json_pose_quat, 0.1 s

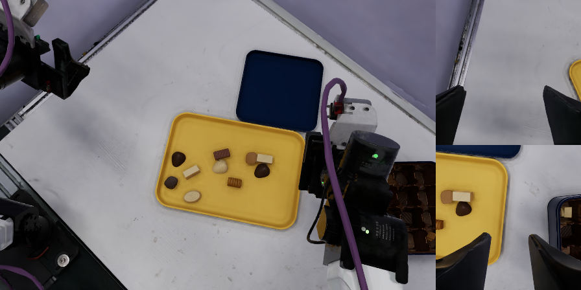R 466 -43 154, 52 37 -77, 60 -80 2, 42. L 293 421 223, 84 17 -51, 20 -98 0, 86. Camera 247 -6 762, 19 20 -96, 68 -73 -2
{"right": {"position": [0.466, -0.043, 0.154], "rotation": [0.096, -0.892, -0.300, -0.324], "gripper": 0.042}, "left": {"position": [0.293, 0.421, 0.223], "rotation": [0.050, -0.865, -0.090, -0.490], "gripper": 0.086}}

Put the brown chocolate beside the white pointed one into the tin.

{"right": {"position": [0.445, -0.012, 0.178], "rotation": [0.095, -0.892, -0.270, -0.351]}}
